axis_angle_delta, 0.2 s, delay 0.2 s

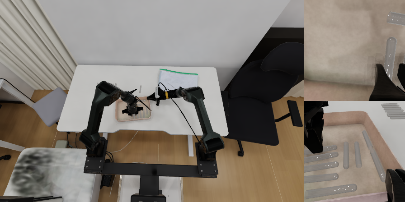R 392 35 54, -2 94 -35, 100 1 -1, 4. L 267 141 28, 0 4 -100, 24 -97 -3, 20. Camera -187 -24 1106, 47 3 -88, 4 -100 -1

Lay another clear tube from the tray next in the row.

right position: -0.2 -0.2 -0.8; rotation: -0.97 0.20 -0.13 1.6; gripper: 0.3
left position: 0.3 -0.1 -1.1; rotation: -0.59 -0.60 0.54 0.9; gripper: 1.7
